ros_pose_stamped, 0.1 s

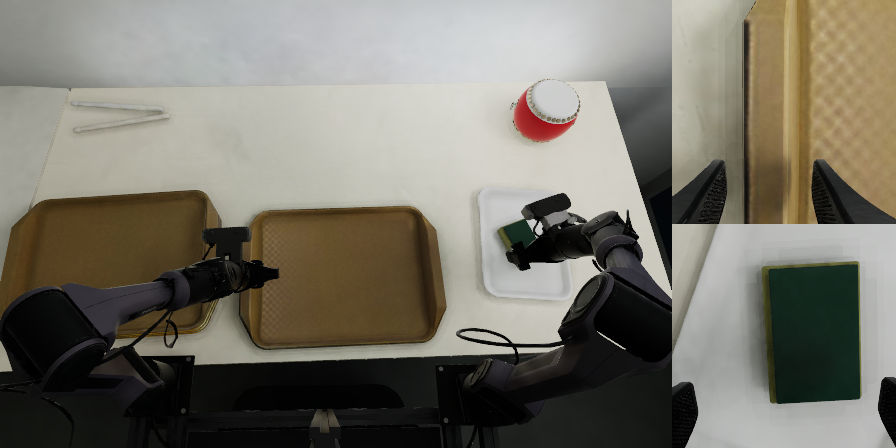R 284 -438 84, 23 9 -97, 37 -93 0, 96. L 217 163 48, 32 -4 -95, 7 -99 7, 47. Camera -12 -13 942, 36 -1 -93, 3 -100 2
right_pose: {position: {x: 0.2836, y: -0.4378, z: 0.0843}, orientation: {x: -0.975, y: -0.184, z: -0.120, w: 0.025}}
right_gripper: {position: 0.0958}
left_pose: {position: {x: 0.2173, y: 0.1634, z: 0.0484}, orientation: {x: 0.986, y: 0.043, z: 0.160, w: 0.028}}
left_gripper: {position: 0.0469}

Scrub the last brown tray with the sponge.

right_pose: {position: {x: 0.2885, y: -0.4530, z: 0.0876}, orientation: {x: -0.974, y: -0.193, z: -0.119, w: 0.022}}
right_gripper: {position: 0.0960}
left_pose: {position: {x: 0.2182, y: 0.1646, z: 0.0496}, orientation: {x: 0.985, y: 0.044, z: 0.160, w: 0.036}}
left_gripper: {position: 0.0459}
